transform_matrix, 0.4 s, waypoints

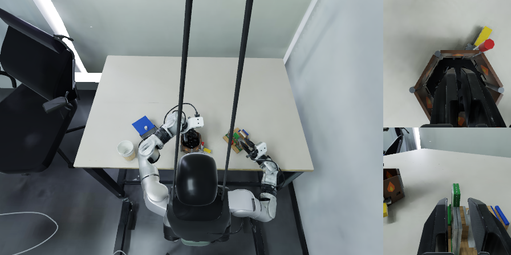R 315 -225 93, 81 59 -2, 59 -81 -1, 18. L 344 2 98, 4 -51 -86, -100 -9 0, 5. Camera -163 33 1019, 51 -1 -86, 1 -100 2
right matrix: 0.026 0.592 0.806 0.315 0.004 -0.806 0.592 -0.225 1.000 -0.012 -0.023 0.093; gripper: 0.018
left matrix: 0.076 -0.996 0.043 0.344 -0.854 -0.087 -0.513 0.002 0.514 0.003 -0.858 0.098; gripper: 0.005

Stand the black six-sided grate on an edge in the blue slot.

right matrix: 0.024 0.593 0.805 0.315 0.004 -0.805 0.593 -0.225 1.000 -0.011 -0.022 0.093
left matrix: 0.077 -0.996 0.042 0.341 -0.858 -0.088 -0.506 0.014 0.508 0.003 -0.861 0.086; gripper: 0.020
